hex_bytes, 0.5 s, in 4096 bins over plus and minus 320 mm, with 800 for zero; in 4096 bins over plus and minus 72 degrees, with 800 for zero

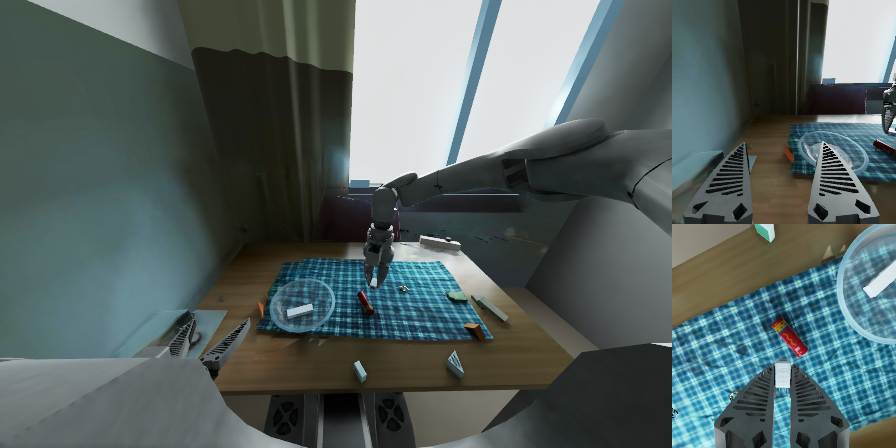R 146 514 529, 0 100 0, -91 0 42, 25. L -274 421 294, -2 24 97, 100 0 3, 118. Base. Camera 586, 0 45 89, 100 -1 0

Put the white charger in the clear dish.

A04A7F7997A2816AABD42800800800800800800034800800800
